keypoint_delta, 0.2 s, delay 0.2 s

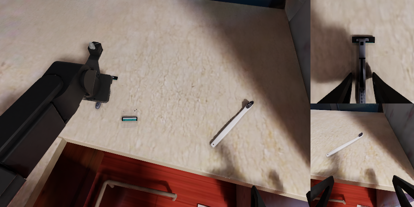R 238 404 62, 11 33 94, 99 -3 -10, 99. L -152 440 337, 9 88 46, 98 -1 -18, 33. Camera 456, 0 83 56, 100 1 0

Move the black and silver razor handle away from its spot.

L500502499495500500504500499
